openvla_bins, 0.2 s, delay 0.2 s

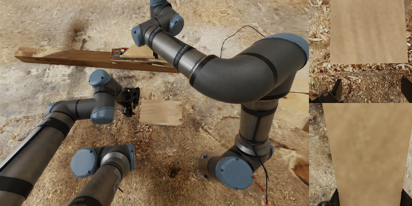R 21 -335 793, 2 36 93, 22 -91 35, 83. L -116 25 705, 28 38 88, -8 93 -37, 87. Camera 769, -2 -37 -93

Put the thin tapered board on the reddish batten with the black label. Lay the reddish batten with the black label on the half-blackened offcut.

128 128 128 128 128 128 124 128 128 128 128 128 128 255
